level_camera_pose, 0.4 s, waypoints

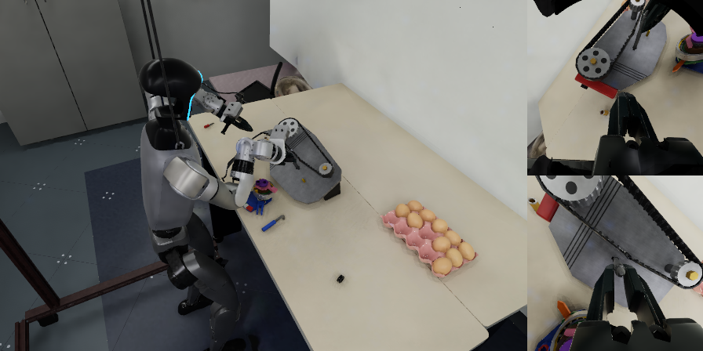R 83 749 905, 50 65 58, 86 -27 -43, 11. L -49 724 1032, 83 54 -17, -45 44 -78, 0. Camera 863, 0 67 74, 100 0 0
R521687476550565558586473457011 L488681508583554483455544422000

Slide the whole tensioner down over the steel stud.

R521687477551564558586471457034
